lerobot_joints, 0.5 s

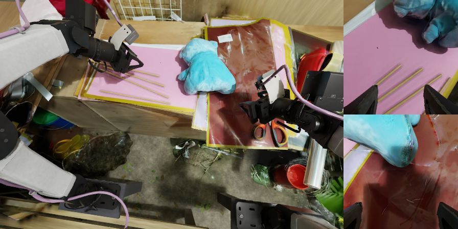R joints -2 82 40 -11 -27 -28, 342 -217 111, 56 43 -71, 59 -81 -3, 73. L joints 0 108 81 -36 36 38, 443 179 156, 37 -60 -71, -76 -63 14, 47. Camera 87 -12 585, 36 10 -93, 12 -99 -6
{"right_j1.pos": -2.3, "right_j2.pos": 81.6, "right_j3.pos": 40.1, "right_j4.pos": -11.3, "right_j5.pos": -27.2, "right_j6.pos": -28.1, "right_grip.pos": 82, "left_j1.pos": -0.4, "left_j2.pos": 107.9, "left_j3.pos": 81.2, "left_j4.pos": -35.9, "left_j5.pos": 36.5, "left_j6.pos": 37.9, "left_grip.pos": 53}

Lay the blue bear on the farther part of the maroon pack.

{"right_j1.pos": 1.8, "right_j2.pos": 93.8, "right_j3.pos": 38.1, "right_j4.pos": 8.4, "right_j5.pos": -26.4, "right_j6.pos": -25.3, "right_grip.pos": 80, "left_j1.pos": -5.3, "left_j2.pos": 136.3, "left_j3.pos": 108.1, "left_j4.pos": -36.7, "left_j5.pos": 53.1, "left_j6.pos": 58.4, "left_grip.pos": 39}
